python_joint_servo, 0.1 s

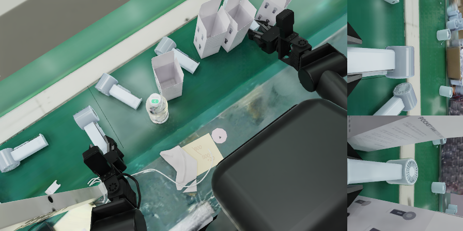R joints 19 -22 -11 -86 -20 8 14, 419 -427 37, 88 3 -48, 4 -100 0, 32. L joints 30 23 -9 -121 25 29 19, 371 231 76, 82 -3 -58, -3 -100 0, 43. Camera 173 91 950, 16 -11 -98, -58 -82 0
right.servo_j([0.330, -0.390, -0.190, -1.494, -0.345, 0.135, 0.246])
right.gripper.move(0.032)
left.servo_j([0.517, 0.396, -0.153, -2.109, 0.429, 0.514, 0.335])
left.gripper.move(0.043)

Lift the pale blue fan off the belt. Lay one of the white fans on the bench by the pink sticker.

right.servo_j([0.333, -0.391, -0.195, -1.507, -0.346, 0.138, 0.242])
right.gripper.move(0.000)
left.servo_j([0.526, 0.401, -0.142, -2.143, 0.438, 0.534, 0.343])
left.gripper.move(0.000)
